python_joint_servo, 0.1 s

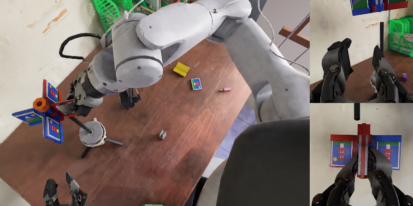R joints 9 -41 25 -116 172 -37 -74, 475 -107 450, 62 34 -71, -48 88 0, 13. L joints 66 -46 -48 -108 53 -7 20, 458 59 350, 61 -74 28, -75 -65 -9, 31. Camera 229 -14 903, 12 -34 -93, -94 -34 0
right.servo_j([0.166, -0.713, 0.429, -2.018, 3.003, -0.648, -1.294])
right.gripper.move(0.013)
left.servo_j([1.149, -0.806, -0.846, -1.877, 0.926, -0.124, 0.353])
left.gripper.move(0.031)

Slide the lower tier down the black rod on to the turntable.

right.servo_j([0.116, -0.715, 0.462, -2.030, 2.959, -0.645, -1.307])
right.gripper.move(0.000)
left.gripper.move(0.032)
